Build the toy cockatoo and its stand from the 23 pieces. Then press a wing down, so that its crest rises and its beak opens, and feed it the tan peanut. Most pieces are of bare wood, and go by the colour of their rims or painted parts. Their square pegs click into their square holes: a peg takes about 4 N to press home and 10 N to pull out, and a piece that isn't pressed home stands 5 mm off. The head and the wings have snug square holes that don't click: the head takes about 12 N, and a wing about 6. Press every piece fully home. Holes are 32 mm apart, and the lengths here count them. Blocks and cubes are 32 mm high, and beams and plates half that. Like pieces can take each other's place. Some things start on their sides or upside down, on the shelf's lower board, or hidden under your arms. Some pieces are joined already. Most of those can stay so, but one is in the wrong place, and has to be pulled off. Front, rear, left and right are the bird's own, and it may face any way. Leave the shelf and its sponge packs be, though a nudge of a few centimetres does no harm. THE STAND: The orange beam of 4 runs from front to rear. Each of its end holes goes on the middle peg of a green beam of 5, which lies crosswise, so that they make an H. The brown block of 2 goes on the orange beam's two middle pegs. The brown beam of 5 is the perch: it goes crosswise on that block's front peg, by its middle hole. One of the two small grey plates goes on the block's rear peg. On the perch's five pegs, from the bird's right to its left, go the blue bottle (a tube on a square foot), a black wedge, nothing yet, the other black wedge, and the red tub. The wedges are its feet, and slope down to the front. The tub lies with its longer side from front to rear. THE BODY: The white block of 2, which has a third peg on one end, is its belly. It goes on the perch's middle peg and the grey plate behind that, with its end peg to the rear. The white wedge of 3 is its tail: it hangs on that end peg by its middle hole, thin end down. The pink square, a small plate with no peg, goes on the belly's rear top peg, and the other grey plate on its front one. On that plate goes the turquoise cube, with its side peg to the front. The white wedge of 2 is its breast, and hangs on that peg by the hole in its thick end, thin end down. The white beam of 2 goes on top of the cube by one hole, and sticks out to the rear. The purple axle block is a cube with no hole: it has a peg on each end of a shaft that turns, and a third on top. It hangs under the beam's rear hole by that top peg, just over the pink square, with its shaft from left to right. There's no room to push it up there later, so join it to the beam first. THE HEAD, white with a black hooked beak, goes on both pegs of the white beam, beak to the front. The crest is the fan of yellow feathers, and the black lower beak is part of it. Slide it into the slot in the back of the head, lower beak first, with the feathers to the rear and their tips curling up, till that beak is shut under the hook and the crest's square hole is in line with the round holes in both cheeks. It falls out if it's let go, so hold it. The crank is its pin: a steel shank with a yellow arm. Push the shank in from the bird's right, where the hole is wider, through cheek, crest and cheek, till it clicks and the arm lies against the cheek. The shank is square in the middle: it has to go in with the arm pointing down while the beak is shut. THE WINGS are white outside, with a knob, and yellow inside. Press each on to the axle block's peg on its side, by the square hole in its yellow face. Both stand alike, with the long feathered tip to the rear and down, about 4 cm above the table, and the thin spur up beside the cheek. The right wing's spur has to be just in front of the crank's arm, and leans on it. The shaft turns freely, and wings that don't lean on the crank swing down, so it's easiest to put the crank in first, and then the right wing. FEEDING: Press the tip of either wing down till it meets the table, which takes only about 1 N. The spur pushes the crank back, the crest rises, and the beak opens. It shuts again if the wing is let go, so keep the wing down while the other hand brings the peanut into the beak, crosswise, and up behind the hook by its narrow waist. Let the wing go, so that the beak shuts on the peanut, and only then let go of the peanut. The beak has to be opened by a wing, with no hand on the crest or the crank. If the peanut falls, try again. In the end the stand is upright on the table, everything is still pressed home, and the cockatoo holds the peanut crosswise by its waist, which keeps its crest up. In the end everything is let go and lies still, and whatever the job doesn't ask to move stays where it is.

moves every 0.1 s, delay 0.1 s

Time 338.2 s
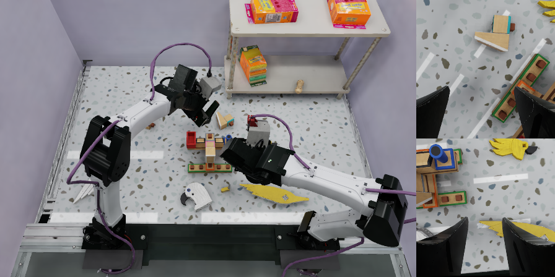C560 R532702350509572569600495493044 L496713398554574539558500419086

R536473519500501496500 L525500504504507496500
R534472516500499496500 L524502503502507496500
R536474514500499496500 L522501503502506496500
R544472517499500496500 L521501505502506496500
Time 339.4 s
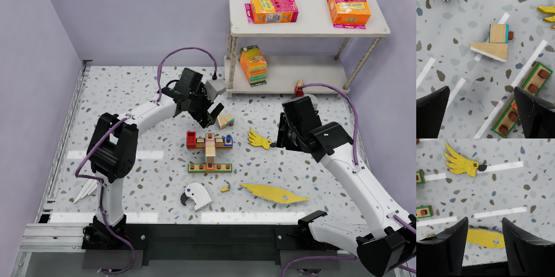C560 R562690361510579560599496488044 L500717400556573539556501417086

R538475505503500497500 L517496503502505496500
R536476503503497497500 L516497503502505497500
R533478501503496497500 L516496502502505497500
R533479502503497497500 L516496502502505497500
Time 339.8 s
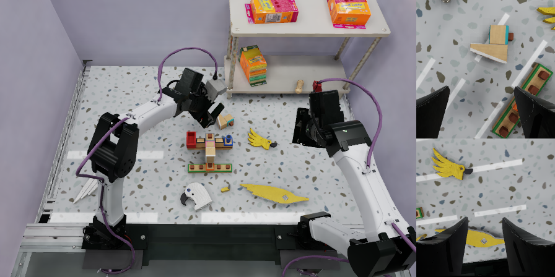C560 R572686362509580559599498487044 L501718400556573539555501417086

R534482503504499496500 L516495502502505497500
R527485503505497496500 L516495502502505496500
R525487504505497496500 L516495502502504496500
R522491507505499496500 L516495502502505497500
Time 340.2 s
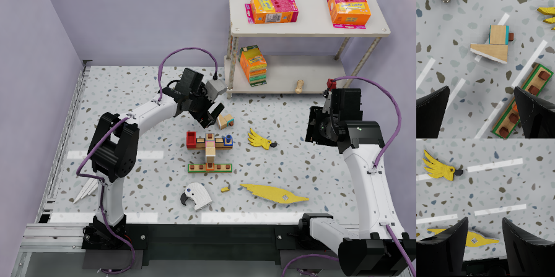C560 R581685362509580559599499487044 L501718400556573539555501417086

R516494509505499496500 L516495501502505497500
R511497511505499496500 L515496501502505497500
R511499511505499496500 L515496500502505497500
R510500511504500495500 L515496501502505497500
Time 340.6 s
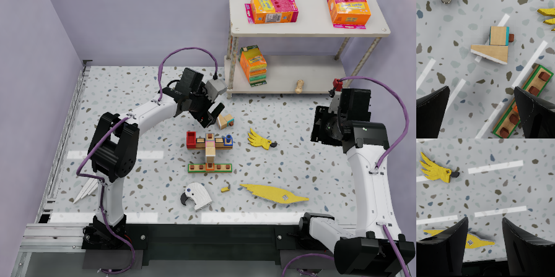C560 R583685362507580560599500488044 L501718401557573539555502417086

R511500512504501495500 L515496501502505497500
R511499512504501495500 L515496500501505497500
R511499511504502495500 L515496500501505497500
R510499510503502495500 L515496500501505497500
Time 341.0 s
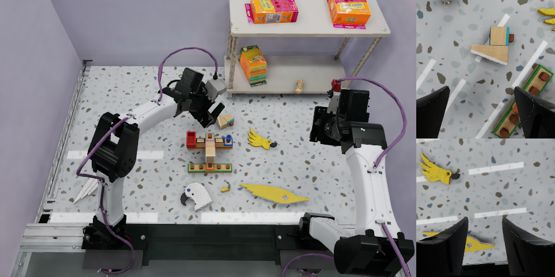C560 R583687363507579561599500489044 L501717401557573539555502417086

R510497509503502495500 L515496500502505497500
R511496508503502495500 L515496500502505497500
R511496507503502495500 L513496500501504497500
R511496506503502495500 L512496501501503497500
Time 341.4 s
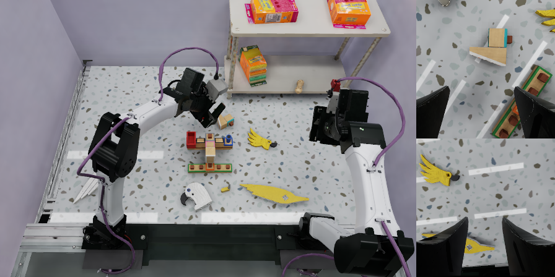C560 R583687364507579561599500489044 L502717400557572539555502416086

R511496506503502496500 L510496501501503498500
R511496506503502496500 L510497501501503498500
R511495506503502495500 L510497501501503498500
R510495506503502495500 L510497501501503498500
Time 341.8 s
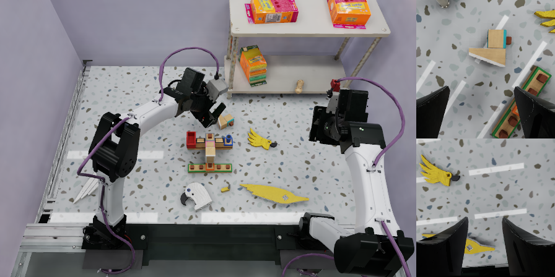C560 R583687364506579561599500489044 L502717401558572539554502416086

R510495505503502495500 L510497501501503498500
R512495505503503495500 L510497500501503498500
R512495505503503495500 L510497500501503498500
R512495505503503495500 L509497500501503498500
R511495506503502495500 L509497500501503498500
R512495505503502495500 L509497500501503498500
R510495505502502496500 L510497500501503498500
R509496504502502496500 L509497500501503498500
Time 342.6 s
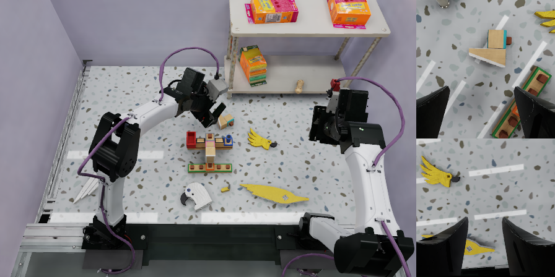C560 R583687365506578562599500490044 L502717401558572539554501416086

R509496504502502496500 L509497501501503498500
R509496504502502496500 L508497501501502498500
R509496504502502496500 L507497501501502498500
R509496503502502496500 L507497501501502498500
R509496503502502496500 L507497501
R509497503501502496500 L507497501
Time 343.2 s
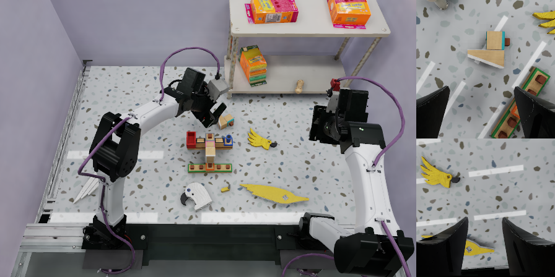C560 R583687365506578562600500490044 L503717401558572538554501416086

R509497502501502496500 L507497501
R508497502501502497500 L507497501
R508497502501502497500 L506498501
R508497502501503497500 L504498500
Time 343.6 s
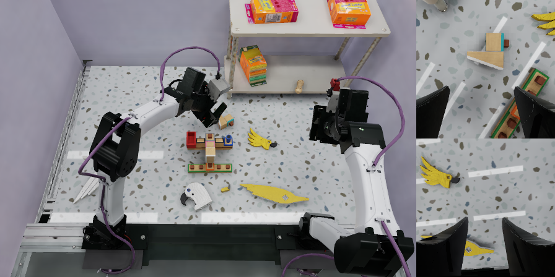C560 R584687365507578563600499490044 L504717401559571538553501415086

R508497502501502497500 L502499500
R508497502501502497500
R508497502501502497500
R507497502501502497500
R507497502501502497500 L507513504
R506497502501502497500 L513525507
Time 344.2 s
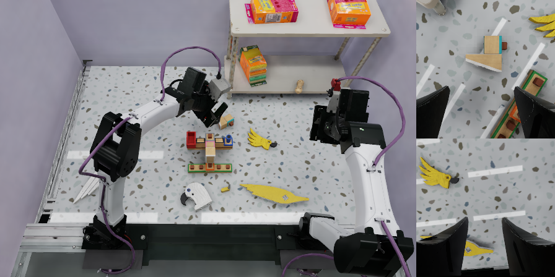C560 R584687365507578563599499490044 L505717401560570538552501415086

R506497502501502497500 L515528508
R506497502501502497500 L514530507
R505497502501502498500 L512523509
R505497502 L511515512
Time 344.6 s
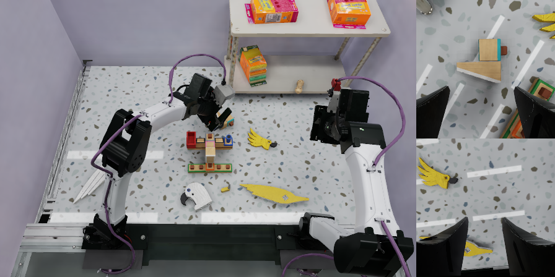C560 R584687365508578562599499489044 L509726402560572535550500414086

R505497502 L509511512502498498500
R505497502 L507510509
R505497502 L505509507
R505497503 L505508506
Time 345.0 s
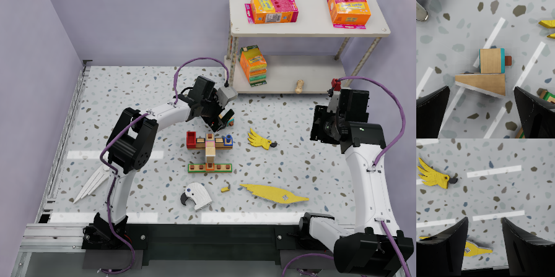C560 R585687365508578562599499489044 L512731404561571536550501413086

R504497503 L505507505
R503497502 L504507504
R502497502 L504508504
R502497502 L502507504
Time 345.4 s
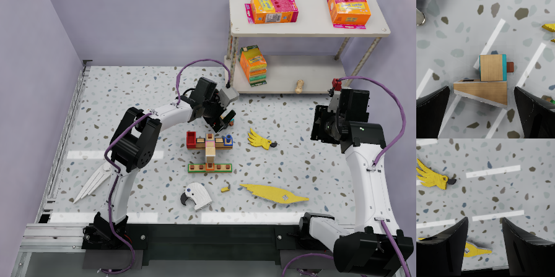C560 R585687365509578562599498488044 L513733405562570536550501413086

R502497502 L501505503
R502497502 L499502503
R502497501 L499500502
R501497501 L499500502
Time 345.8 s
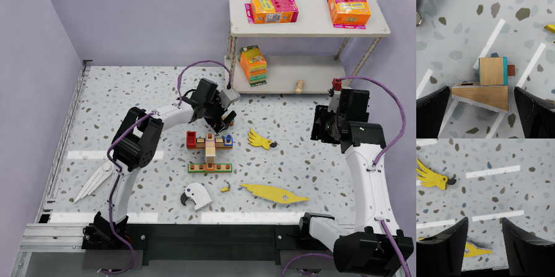C560 R585687366509578562599498488044 L514735406562570536550501413086

R501497501 L499500502
R501497501 L499500502
R501497501 L498500502
R501497501 L498501501500497501500
R501497501 L498502501499497501500
R501497501 L498502501499497501500
R500497501 L498502501499497501500
R500497501 L497502501499497501500
R500497501 L497503500499497501500
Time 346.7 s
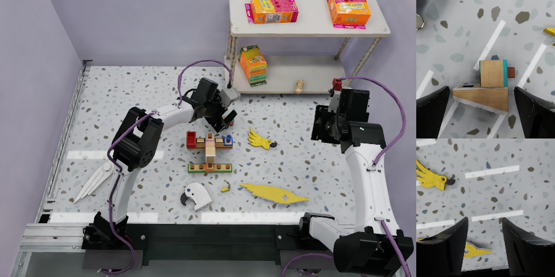C560 R586687366510577562599497488044 L515734406562569536550501413086

R500497501 L497503500499497501500
R500497501 L497503500499497501500
R500498501 L497503500
L496502501
L496503500
L497503500
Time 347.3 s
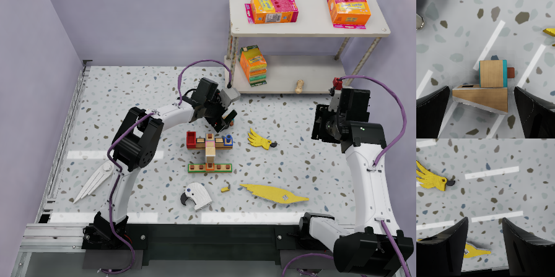C560 R586686366510577563599497488044 L515734406562569536550501413086

L496503501
L496503500
L496502501
L496502501
L497502500
L496502501
L496503501
L496503500
L497502500
L496502501
L496503501
L497502500
L496502501
L496502501
L496503501
L496503500
L496503500500498501460
L497503500500498501460
L496503501500498501460
L496503500499498501460
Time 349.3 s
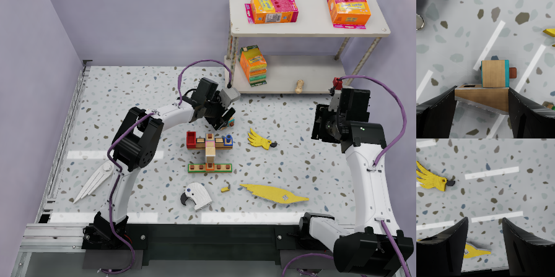C560 R586686366510577563599497488044 L515734406562569536550501413063

L496503500499498501460
L496503500499498501460
L496503500
L496503500
L496503500
L496503500
L497503500
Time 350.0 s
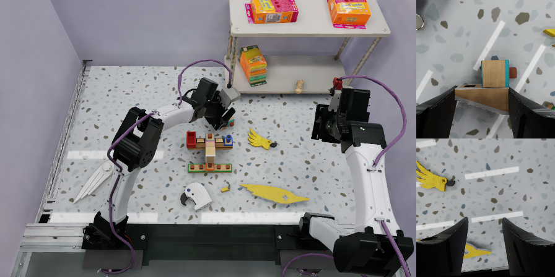C560 R586686366510577563599497488044 L515734406562569537550501413063

L497503500
L497503500
L497503500
L497503500
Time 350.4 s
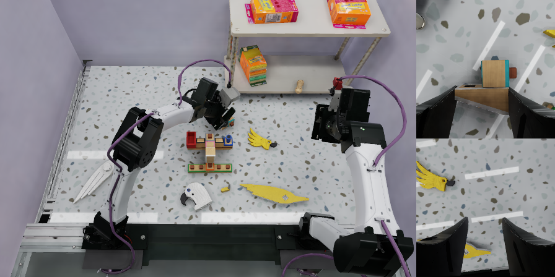C560 R586686366510577563599497488044 L515734406562569537551500414063

L497503500
L497503500
L497502499
L497502499
L497502499
L498502499
L497502499
L498502499
L498502499
L498502499
L498502499
L498502499
L498502499
L498502499
L498502499
L498502499
R494499506503492498509 L499491499
R488498513505484496509 L500480500500500500490
R484498516507480495507 L500465499
R482497518508478495500 L501451498
R481497517508479495500 L503441498501500498490
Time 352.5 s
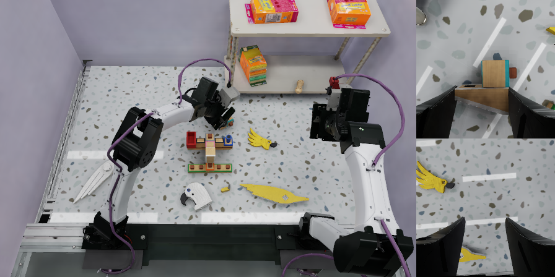C560 R585686368507574566600493496052 L513734406559572536552500415063

R479495516508478495500 L506428497504500495490
R479494516508478495500 L508416496505499493490
R482495512506483497500 L509423497507500492490
R483496511506484497500 L512424497507500492490
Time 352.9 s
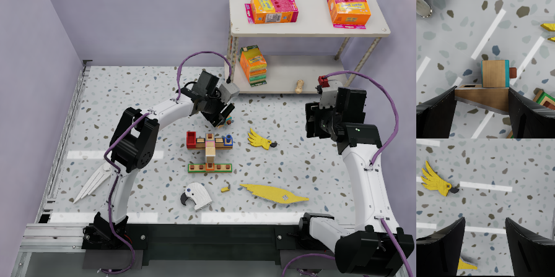C560 R581685372499570572598488513052 L512726405556575535554499416063

R481497510506484497500 L511426492507501492490
R479498511507481496500 L509425487505501493490
R477497512508480496500 L508421485505501493490
R482496509507485497500 L508427490506501492490
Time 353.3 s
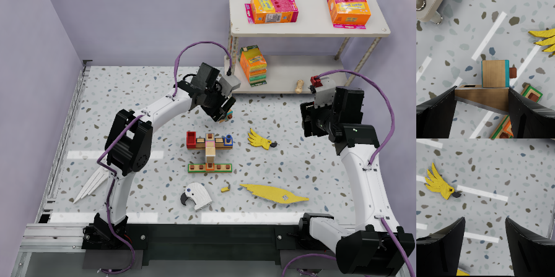C560 R578685374493566575595483525052 L512716403555575536556499417063

R481495510507484497500 L506425487507500492490
R479493510508483497500 L503427483506500492490
R478493510509481496500 L502427480505500493490
R476494510510480496500 L501421477506500492490
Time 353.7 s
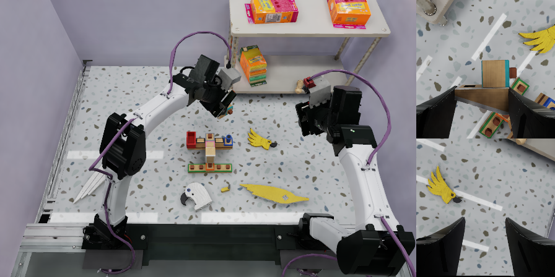C560 R575684377486562577591477535052 L511705400555575538558499419063

R480495507507484497500 L503430483507501491490
R479494507508484497500 L500431479506501492490
R478491507509484497500 L499434479506500492490
R475491508510482496500 L497432475505500493490
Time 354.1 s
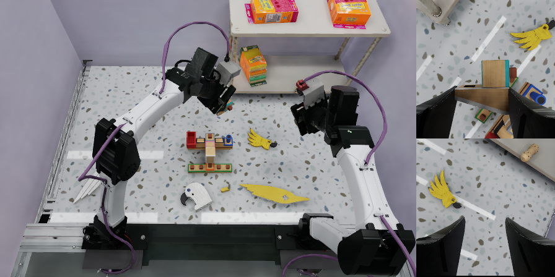C560 R571683379479558579585471544052 L509693396555574540560499420063

R474491507511480495500 L495428470506500492490
R474490507511480495500 L494426469506500492490
R472489507513479494500 L491426467506500491490
R469488507515477494500 L489429466506500491490
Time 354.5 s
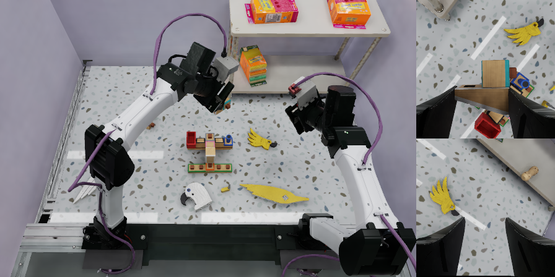C560 R567682381470553580576463553052 L507682390554573541561499421063

R466487506517475493500 L488437466505500492490
R466485505518474493500 L489443467505500493490
R465481503520474492500 L492449472505501493490
R464479502521473492500 L494454475505501493490
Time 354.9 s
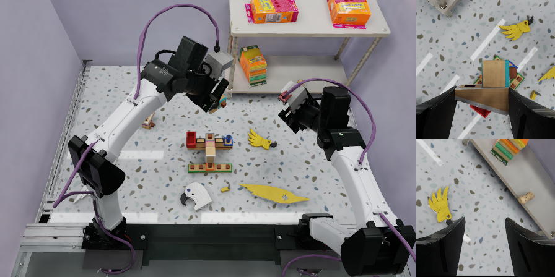C560 R560680383458546579562450561052 L502671383554572543563499423063

R463479499521474492500 L496459480505501493490
R464478498522474493500 L497462482505501493490
R464478496522475493500 L500464485505502493490
R464478494523475493500 L501465487506502492490
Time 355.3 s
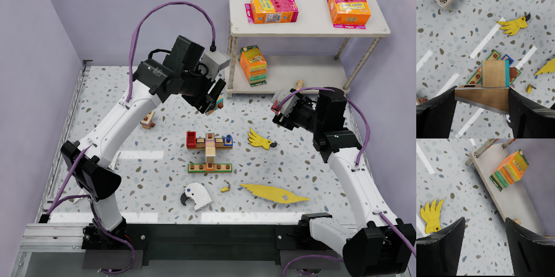C560 R552677383445536576543435563052 L500668379553573543565498424063

R464478492523475493500 L502466489506503492490
R464478490523475493500 L503467490507503492490
R465478488524476494500 L504469491506503492490
R464478486524477494500 L504469491506503492490
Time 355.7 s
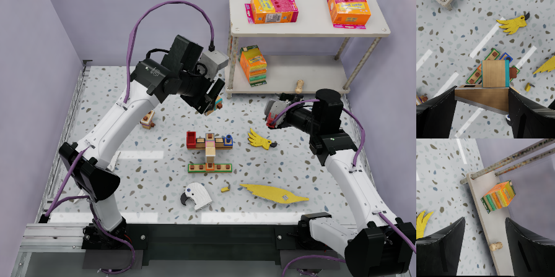C560 R545673383433527570526421556052 L499667378553573543565498424063

R465479483524477495500 L504470491506503492490
R465478482525477495500 L504470492506503492490
R467477480525478495500 L505470492506503492490
R467478479525478495500 L505470492506503492490
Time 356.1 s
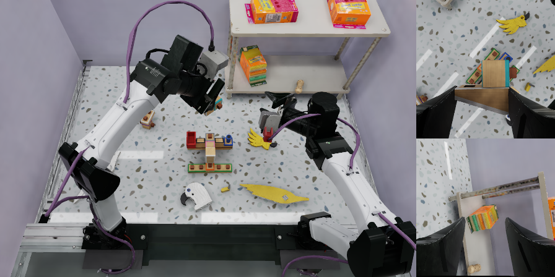C560 R537669380423518561512410541052 L499667378553573543565498424063

R467479477525479495500 L504470492506503492490
R468480475526479496500 L505470492507503492490
R470482475524481497500 L505470492506503492490
R472483476522482497500 L505470492506503492490
